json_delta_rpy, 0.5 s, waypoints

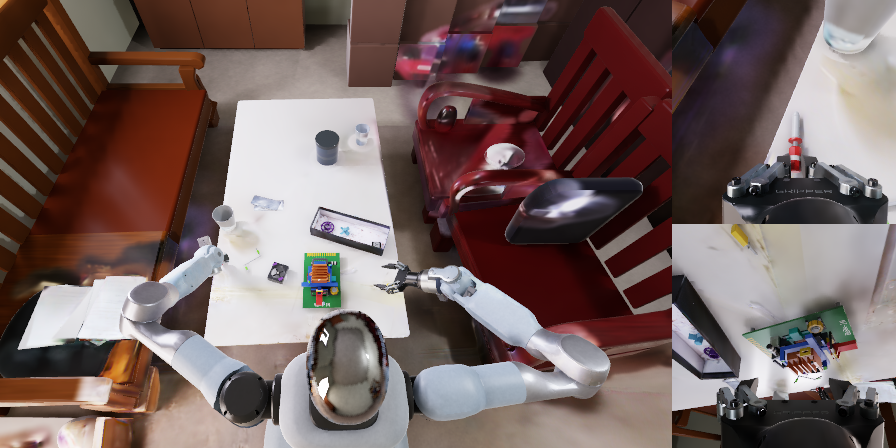R 424 -161 210, 37 71 -60, -89 45 -1, 78. L 588 481 12, 40 14 -91, 38 -92 3, 13. Camera -90 32 1383, 53 -3 -85, -3 -100 2

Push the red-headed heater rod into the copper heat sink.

{"right": {"position": {"x": -0.2, "y": 0.1, "z": -0.1}, "grip": 0.76}, "left": {"position": {"x": -3.1, "y": -11.7, "z": 44.2}, "rotation": {"roll": -0.1, "pitch": -0.2, "yaw": -4.2}, "grip": 0.00}}
